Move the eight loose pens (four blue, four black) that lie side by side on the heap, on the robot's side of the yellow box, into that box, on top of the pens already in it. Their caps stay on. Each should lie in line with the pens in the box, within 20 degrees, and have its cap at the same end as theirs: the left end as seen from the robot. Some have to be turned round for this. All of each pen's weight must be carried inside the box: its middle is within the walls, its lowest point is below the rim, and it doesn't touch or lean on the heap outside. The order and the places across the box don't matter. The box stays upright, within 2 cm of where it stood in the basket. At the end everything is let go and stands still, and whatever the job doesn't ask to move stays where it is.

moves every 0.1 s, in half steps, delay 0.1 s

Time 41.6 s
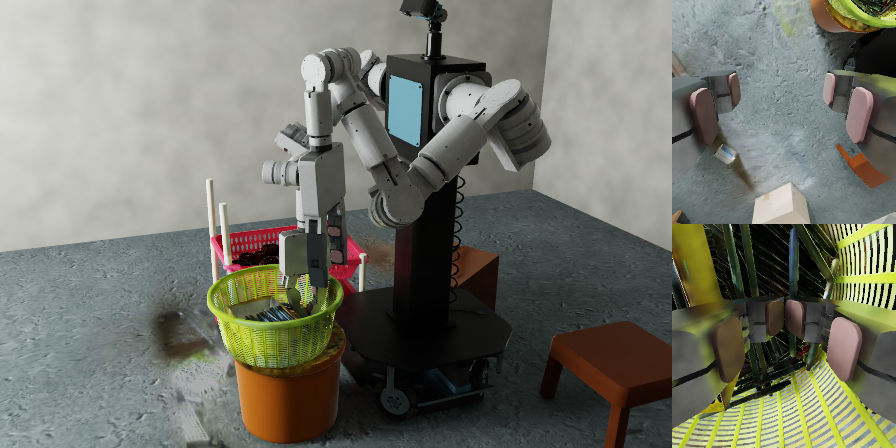C520 R478730688500600499589501545016e481624771 L497646586506600501539497592102e535603576

R482502515
R492494510e483492511
R499484504e483488505
R505446504
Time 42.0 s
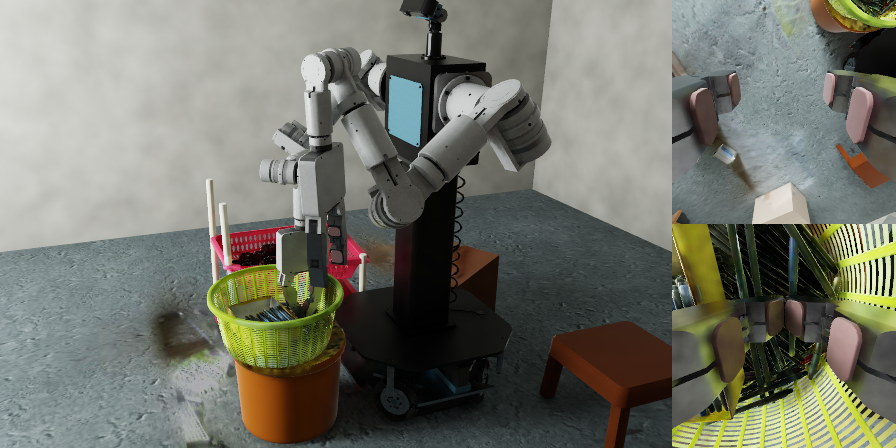C520 R475730690499600499589502545016e479624773 L497646586506600501539497592102e535603576

R520412503501500496500
R511444498
R501484496
hold
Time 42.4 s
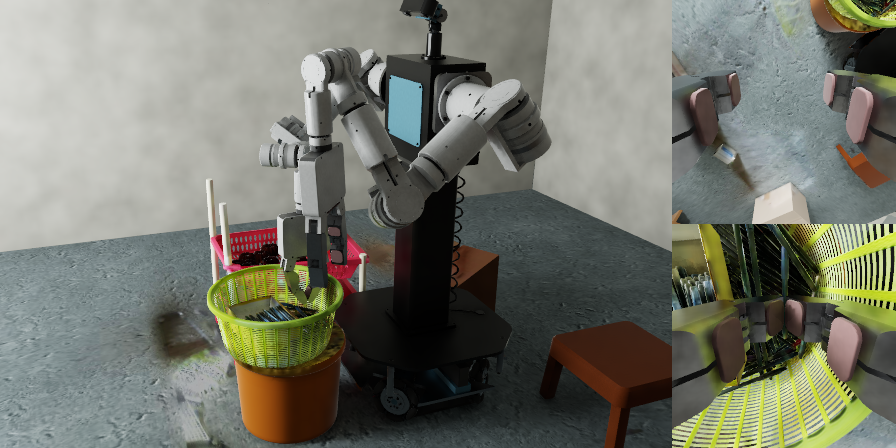C520 R478718691500600499589500545016e476621773 L497646586506600501539497592102e535603576

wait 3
R500514500e504506501
R500538500e511516504
R502544501e513518505
R501524503e508510503
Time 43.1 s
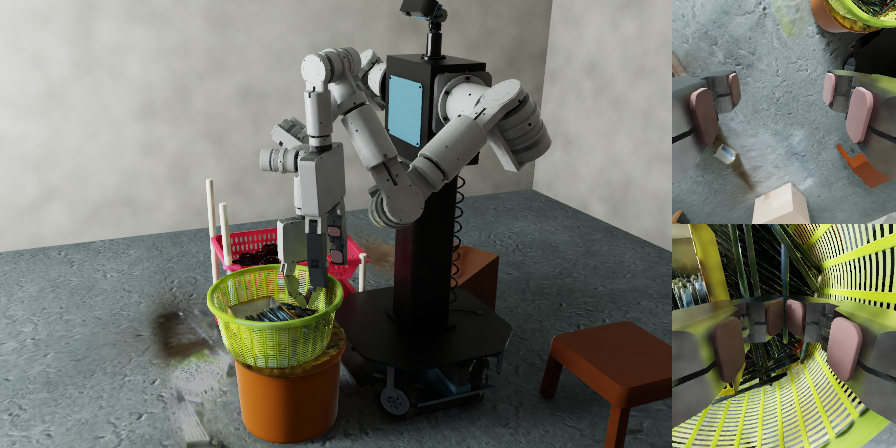C520 R477723691500600499590500545016e477622773 L497646586506600501539497592102e535603576

R499504502
hold
hold
hold
R500508500500498500512
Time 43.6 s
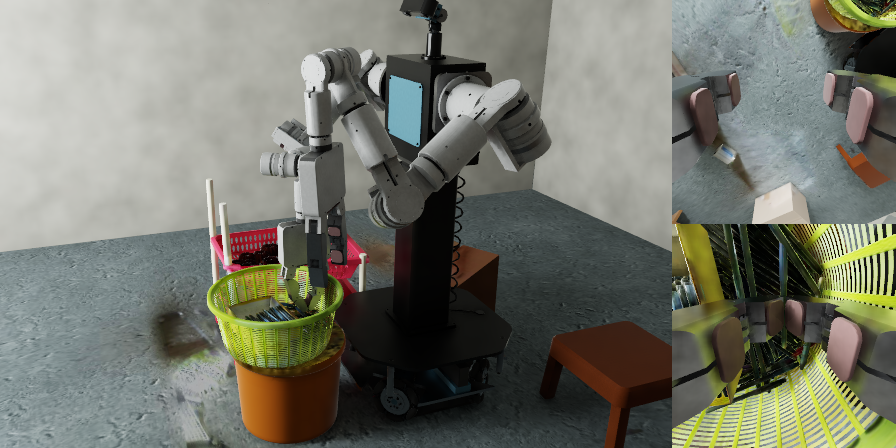C520 R478725691500600500590500545016e478623773 L497646586506600501539497592102e535603576

R500516500500496500512
R500520500
R500522500
R500520500
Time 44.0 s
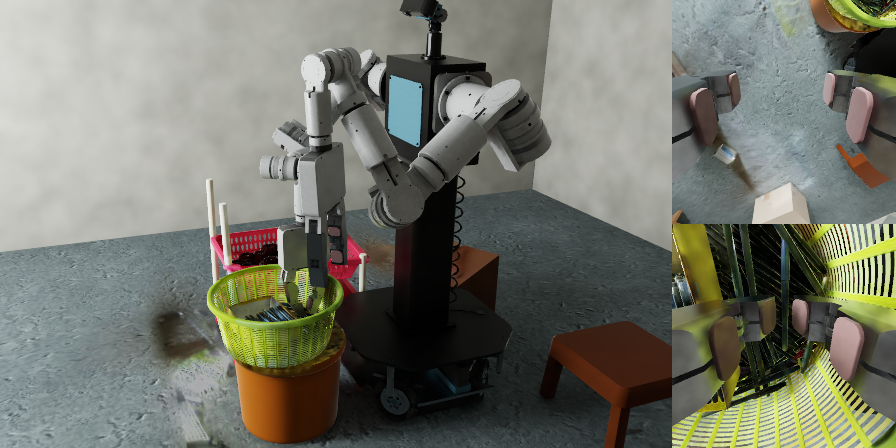C520 R477728691500600500589500546027e479624773 L497646586506600501539497592102e535603576

R501518503
R502514501
R500512500
R500510500500500500488
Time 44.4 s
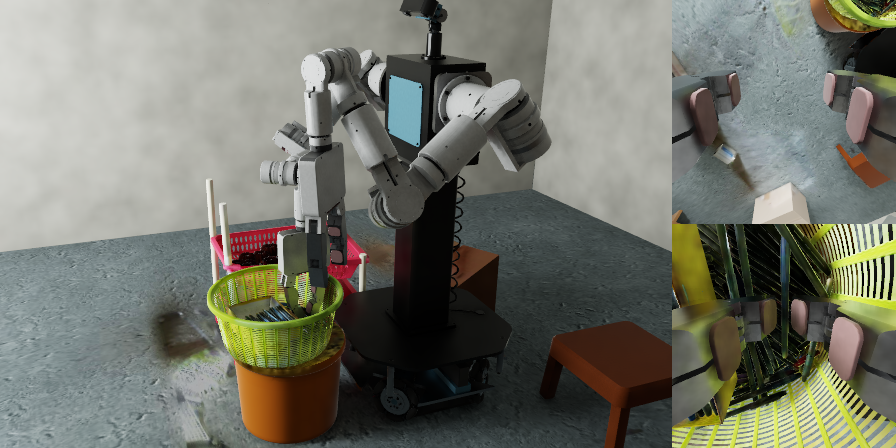C520 R477731691500600500589500546027e479625774 L497646586506600501539497592102e535603576

R500508500500500500485
hold
R500500500
R500498500
